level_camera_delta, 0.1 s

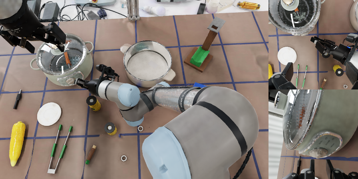R -284 690 349, -81 44 39, 51 85 10, 23. L -281 418 326, 1 100 9, 100 -1 1, 88. Camera 800, -4 91 41, 100 5 0

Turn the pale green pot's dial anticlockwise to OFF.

R485507505500500500499 L481530534504500500498
